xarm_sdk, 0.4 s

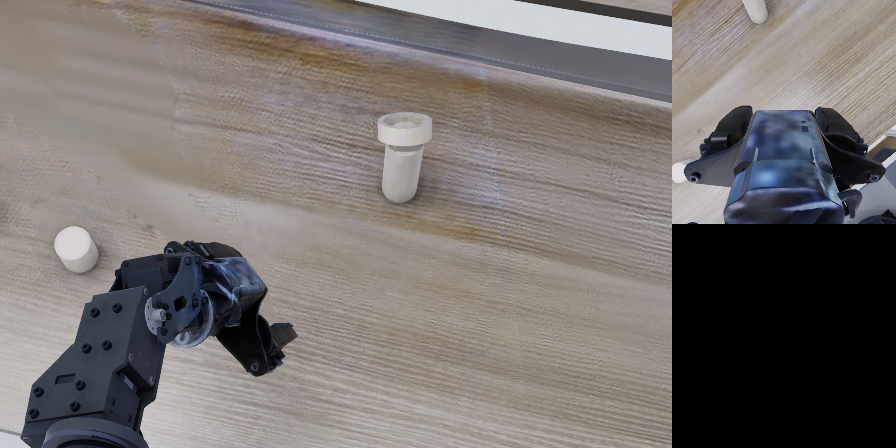R 209 -18 147, 41 -26 -87, -65 -75 -9, 51. Camera 3 -122 836, 37 8 -93, 21 -98 0
arm.set_servo_cartesian([208.5, -18.4, 147.4, -174.3, -28.8, -43.7])
arm.set_gripper_position(850)

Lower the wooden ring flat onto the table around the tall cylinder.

arm.set_servo_cartesian([249.6, -37.9, 148.7, -180.9, -25.1, -32.5])
